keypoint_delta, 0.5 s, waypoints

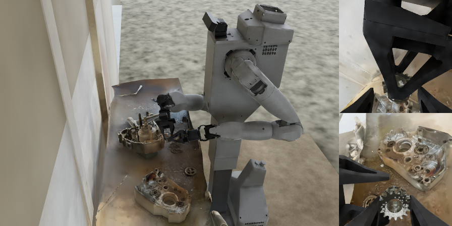R -8 1100 1379, 13 53 -84, -98 20 -2, 35. L 11 1104 1368, -98 21 -2, 14 70 70, 53. Camera 1319, 0 56 83, 100 0 0

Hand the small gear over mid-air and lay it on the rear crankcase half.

R500500500494501500506498500 L489503500498495497500504505
